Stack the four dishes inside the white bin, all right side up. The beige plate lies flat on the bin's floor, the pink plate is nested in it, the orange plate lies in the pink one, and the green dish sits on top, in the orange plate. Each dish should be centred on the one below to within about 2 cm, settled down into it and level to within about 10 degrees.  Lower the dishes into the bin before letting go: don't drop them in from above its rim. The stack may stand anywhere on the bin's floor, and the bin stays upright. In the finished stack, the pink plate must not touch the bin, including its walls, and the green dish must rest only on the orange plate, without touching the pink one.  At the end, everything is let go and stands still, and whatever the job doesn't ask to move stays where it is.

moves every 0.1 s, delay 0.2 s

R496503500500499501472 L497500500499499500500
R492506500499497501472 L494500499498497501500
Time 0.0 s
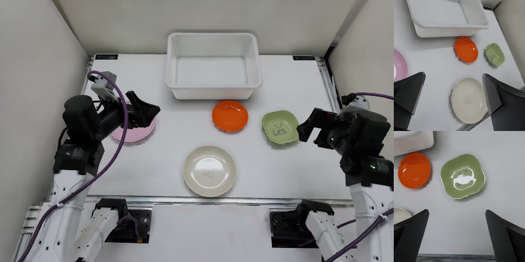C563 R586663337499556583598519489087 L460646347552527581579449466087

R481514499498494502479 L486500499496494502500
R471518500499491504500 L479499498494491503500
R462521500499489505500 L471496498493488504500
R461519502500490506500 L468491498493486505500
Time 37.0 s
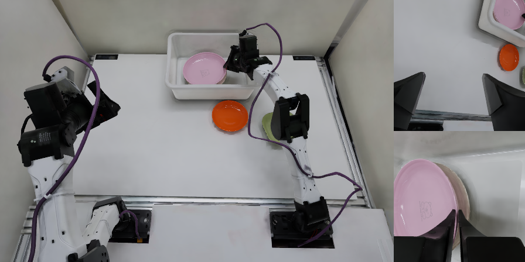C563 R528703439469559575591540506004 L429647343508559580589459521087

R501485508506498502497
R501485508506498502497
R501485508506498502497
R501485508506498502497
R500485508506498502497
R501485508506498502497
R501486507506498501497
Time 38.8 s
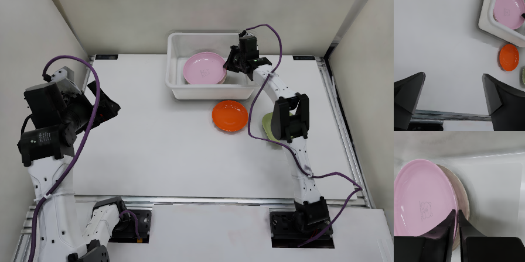C563 R528703439469558576591540507004 L429647343508559580589459521087

R501499504501500501497
R500504503500500500497
R500508502499501500497
R501511501498501499497
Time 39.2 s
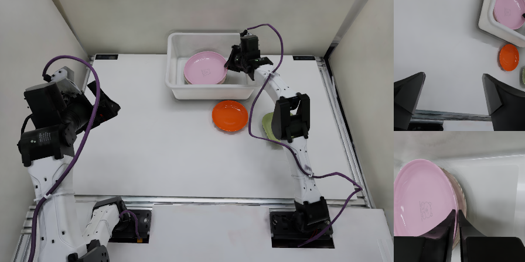C563 R529702440469557576591540507004 L429647343508559580589459521087

R502511501
R502508501
R502505501499501500514
R502503501499501500506
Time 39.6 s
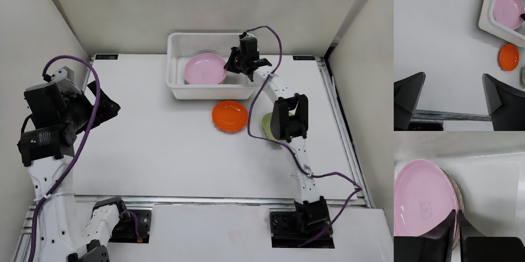C563 R529706440469558575592540507004 L429647343508559580589459521087

R502503501499501500512
R502503500
R501505499498501500505
R501506499
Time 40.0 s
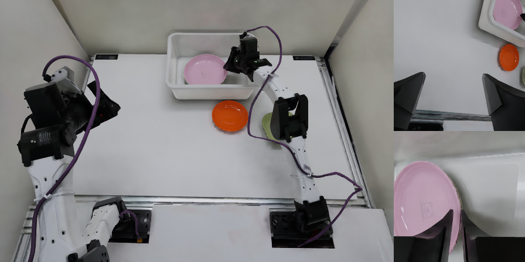C563 R530705441469558575592540507013 L429647343508559580589459521087

R501506499
R501506499
R502504497497501499508
R502501497497501499508
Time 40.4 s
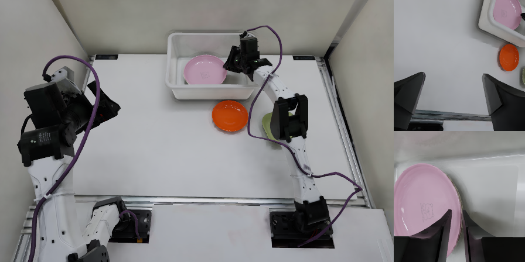C563 R530705441469557576592540507016 L429647343508559580589459521087

R504492495497502499506
R505486494497503499500
R508467486497509500500
R510445479498516501500
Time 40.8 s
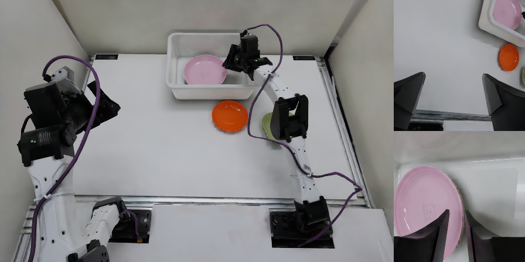C563 R530704441469557576591540507023 L429647343508559580589459521087

R511425466500521502507
R509427472502518502507
R506423466504519502506
R504434458502519502500
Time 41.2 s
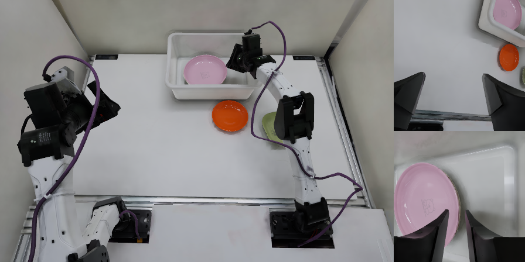C563 R534693435480560577592539493029 L429647343508559580589459521087

R510452442497522502500
R511460440496521502500
R513461444498520502500
R514466449499519502500
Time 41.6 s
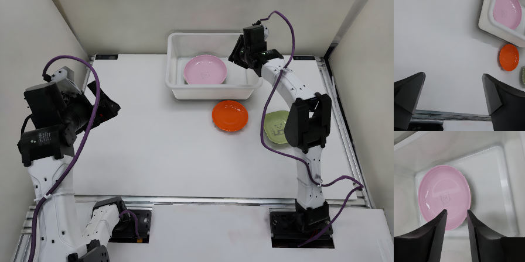C563 R534677423491559581589540481030 L429647343508559580589459521087

R513481460498515501500
R513492457497515500500
R513497454497516500500
R514500445496517500500
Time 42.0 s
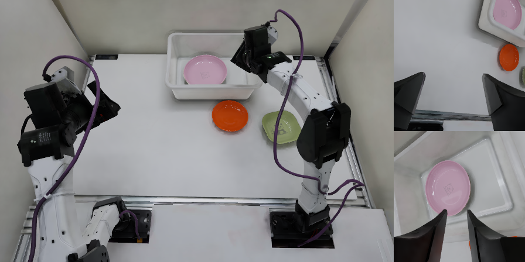C563 R536667413498557582586543472030 L429647343508559580589459521087

R511493455498514501500
R513496457500515501500
R515506458499516501500
R516520451497518500500
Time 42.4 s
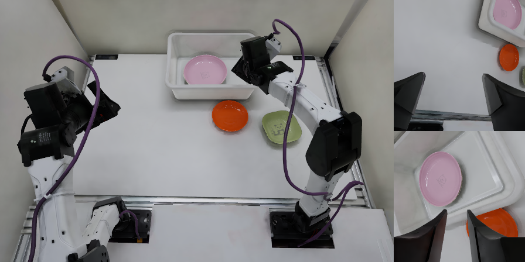C563 R537666400507558581582544462030 L429647343508559580589459521087

R512516460498515500500
R512516463500515501500
R514519464500515501500
R516526459500516501500
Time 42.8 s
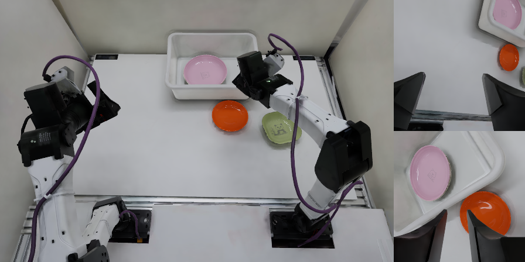C563 R538672389514561578577543453030 L429647343508559580589459521087

R512520467501514500500
R512519469502514501500
R513520470503514501500
R515527465502515501500
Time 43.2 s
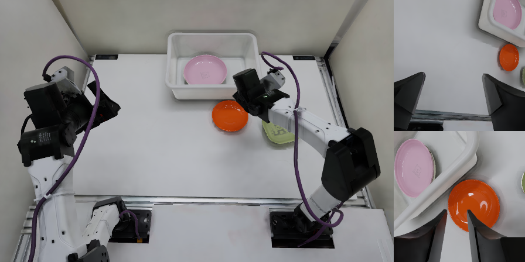C563 R540681379521563575571543444030 L429647343508559580589459521087

R513522470502513500500
R512523473502514501500
R513525474503515501500
R515530471503516500500
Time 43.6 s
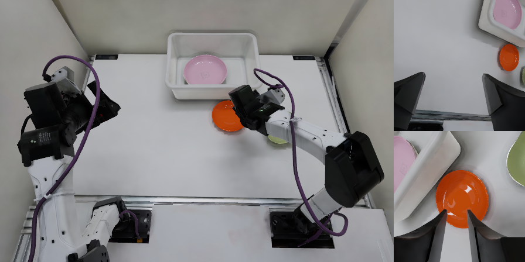C563 R541690371526564572565544438030 L429647343508559580589459521087

R515526473503514499500
R513523481503515499500
R512521488503514499500
R512522490503514498500
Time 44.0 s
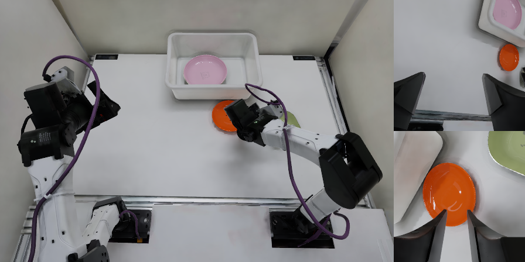C563 R542698364531564570557546432030 L429647343508559580589459521087

R513525489501512497500
R514523488500510496500
R514520489500509495500
R513515490500507494500
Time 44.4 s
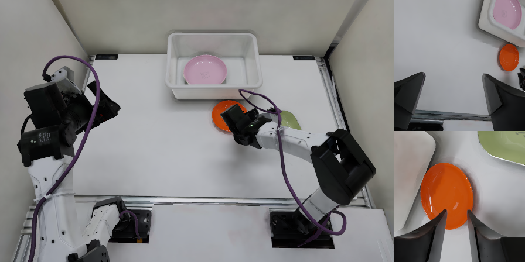C563 R541702364535564568548550428030 L429647343508559580589459521087

R513515491500506494500
R512514492500506494500
R512515493500507493500
R512516493499507493500
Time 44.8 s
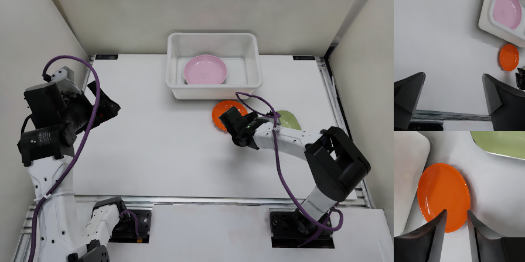C563 R541704364536564568545552427030 L429647343508559580589459521087

R512512492499505493500
R511506493500504493500
R511501494500503493500
R511501494500503493500
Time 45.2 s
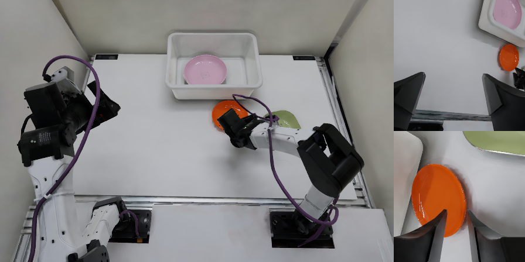C563 R542708364539564566542551425030 L429647343508559580589459521087

R511501493500503493500
R511501493500503493500
R511501493500502493500
R511501493500502493500
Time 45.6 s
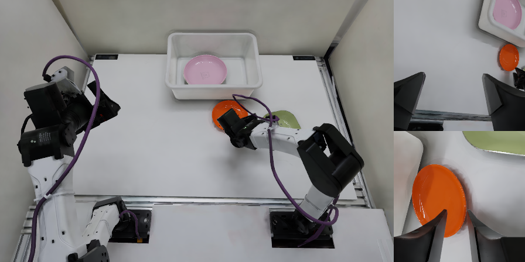C563 R542708364539564566541552425030 L429647343508559580589459521087

R511501493499502492500
R511502493499502492500
R511502493499502492500
R511502493499502492500
R511501493499502492500
R511502493499502492500
R510502493499502493500
R509502494499502494500
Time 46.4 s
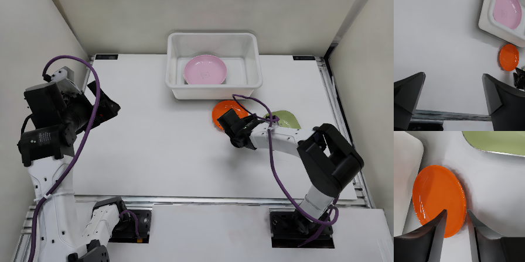C563 R542708364539564566542552425030 L429647343508559580589459521087

R509502494499502494500
R508502494499502494500
R508502494499502494500
R508502494499501494500
R508502494499501494500
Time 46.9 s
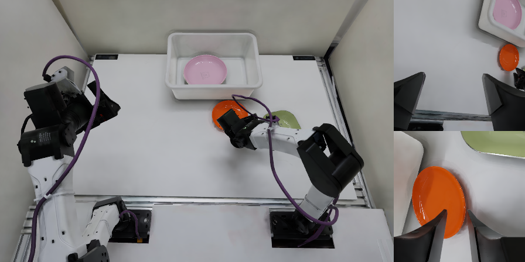C563 R542708364540563566542552425030 L429647343508559580589459521087

R508502494499501494500
R508502494499501494500
R508502494499501494500
R508502494499501494500
R507502494499501495500
R506503496499501496500
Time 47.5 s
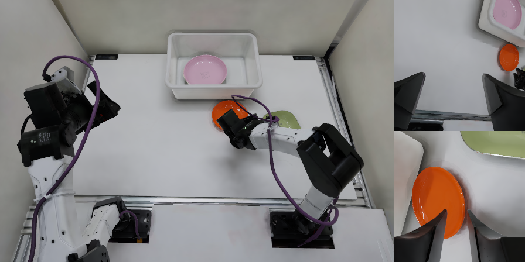C563 R543707363541562566542551425030 L429647343508559580589459521087

R505503497
R504503498
R503502498
R503502498
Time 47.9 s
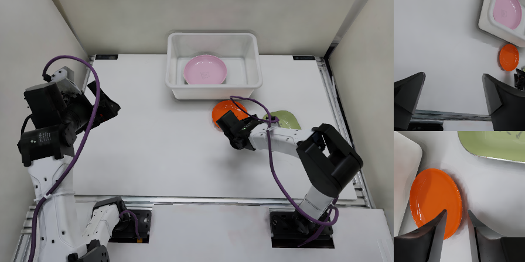C563 R544708363543561566544550425030 L429647343508559580589459521087

R502505499
R501508500
R500509500
R499510501
R498509503
R498507503
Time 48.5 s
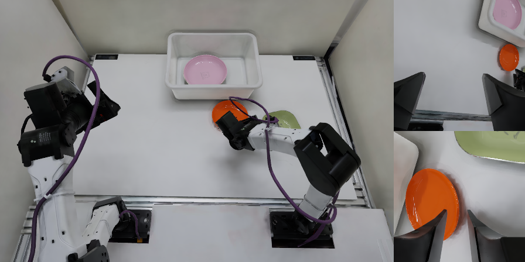C563 R544710362545562565544548424030 L429647343508559580589459521087

R498507504
R497508504
R498507504
R498509504
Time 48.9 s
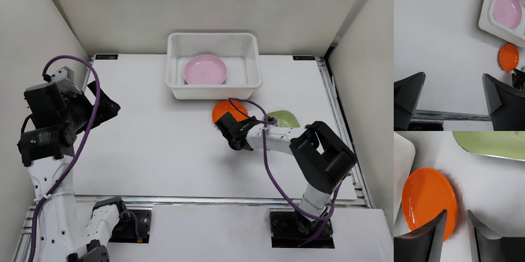C563 R543712363544562565544548424030 L429647343508559580589459521087

R498508504
R498507504
R499508504
R499508503
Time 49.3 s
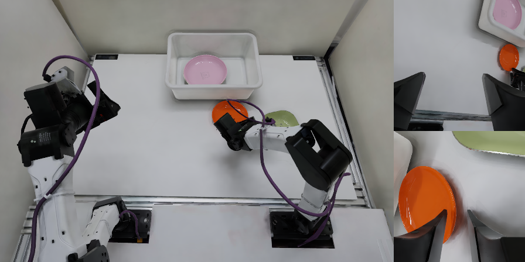C563 R543714364545562565544548424030 L429647343508559580589459521087

R500510502
R500513500
R500500500500500500500
R500500500
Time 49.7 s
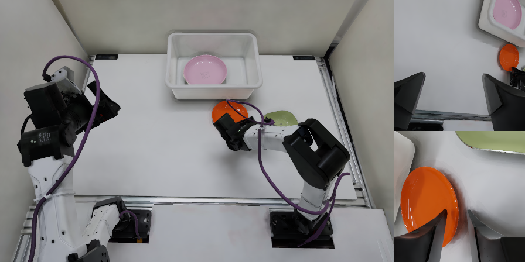C563 R543714365545560566544550425030 L429647343508559580589459521087

hold
hold
R500501499499500500470
R500501499499500500470
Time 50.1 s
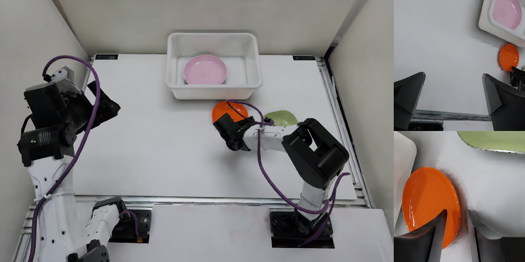C563 R542714365545559567544551426030 L429647343508559580589459521087

R500501499499500500480
R500502498499499500495
R500502498499499500495
R500502498499499500495
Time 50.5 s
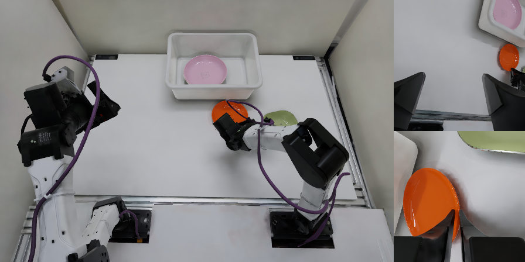C563 R542714366545559567543551426007 L429647343508559580589459521087

R500498496
R501494493
R500483487499496501495
R499472481500493503495
R496451474502486506495
R494438471503481508495
R489430475503477509500
R484425483504475510500
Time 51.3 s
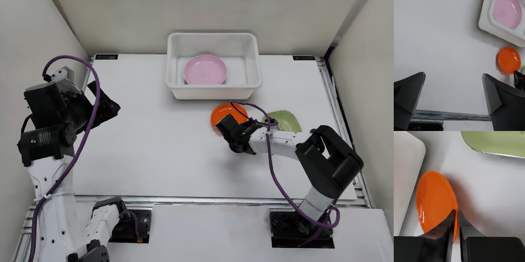C563 R542706361539559571546554429004 L429647343508559580589459521087

R479427496504474508500
R476431504503474506497
R471433523502475505497
R469431537503476506497
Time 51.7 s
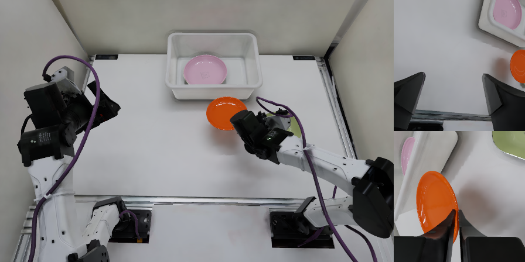C563 R538682356516558580556561444004 L429647343508559580589459521087

R472444544504479506497
R474463545503482504497
R476478543501483503497
R479481533502486504497
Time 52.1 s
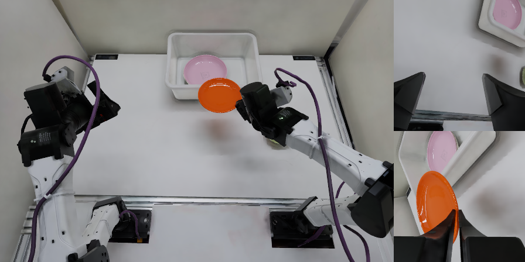C563 R533666366503557582561564454004 L429647343508559580589459521087

R481477536504488505497
R483475539506488506497
R483474549507488506497
R486478540507490506497
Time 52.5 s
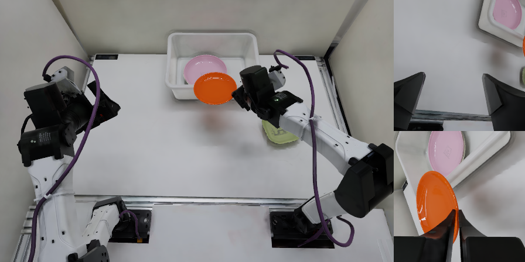C563 R529666377495561579566561457004 L429647343508559580589459521087

R485480541507490505497
R483478543508489505497
R483476553509489506497
R487479543509490506497
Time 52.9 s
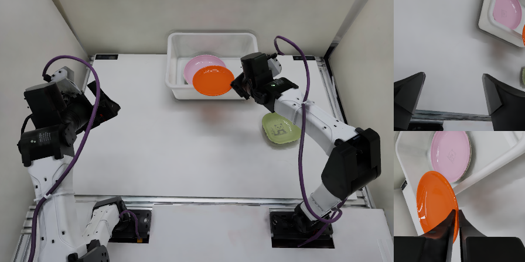C563 R528668388491562578569560460004 L429647343508559580589459521087

R490484541509490505497
R488484542509489504497
R484481551511488505497
R487480544511490505497
